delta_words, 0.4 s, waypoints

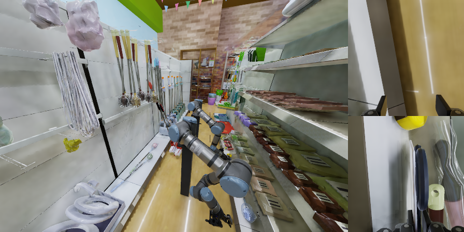R 751 1062 1045, 80 57 -18, 54 -82 -21, 15. L 381 1017 407, 51 84 -19, -74 54 40, 66. Camera 1093, 0 37 93, 100 0 0

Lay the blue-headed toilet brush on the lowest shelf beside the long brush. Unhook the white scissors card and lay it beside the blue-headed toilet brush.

R left 1 down 1 away 1 tipaway 0 open 15 L right 0 tipaway 0 open 1
